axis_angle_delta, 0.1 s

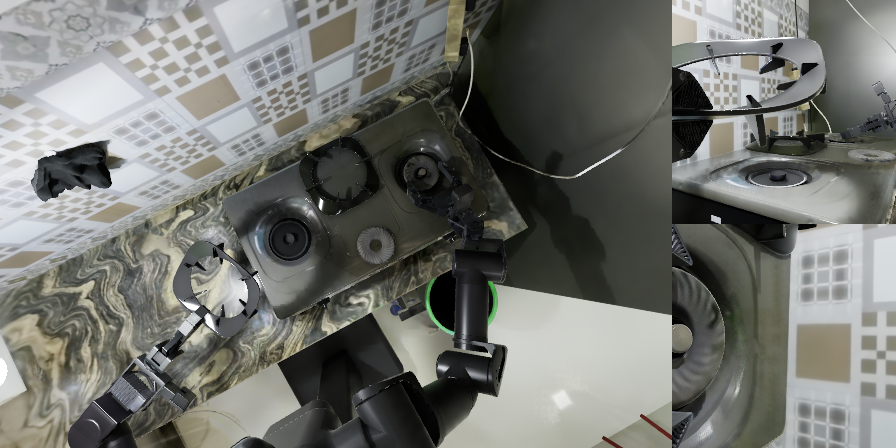R 393 -632 175, 92 -2 -40, -1 -100 1, 103. L 339 89 293, 36 -93 -6, -2 5 -100, 7. Camera 290 -283 1146, 9 -5 -100, -50 -87 -1

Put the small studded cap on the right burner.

right position: 0.5 0.1 -0.1; rotation: -0.36 0.66 0.66 0.2; gripper: 8.7
left rotation: 0.75 0.13 0.65 0.1; gripper: 0.0
